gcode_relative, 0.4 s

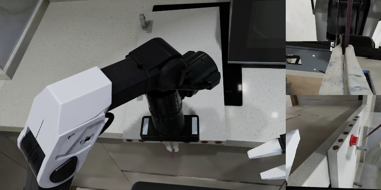R 233 -88 57, -20 92 -35, 9 37 93, 100. L 230 88 138, -10 -2 -100, 6 -100 1, 4. Camera -13 12 696, 54 24 -81, 14 -97 -19

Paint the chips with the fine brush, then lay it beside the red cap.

T1 G91 G1 X0.0 Y0.0 Z0.0 A0.0 B0.0 C0.0 S100.9
T2 G91 G1 X-33.0 Y-40.5 Z-14.9 A0.2 B-5.5 C-0.5 S0.0
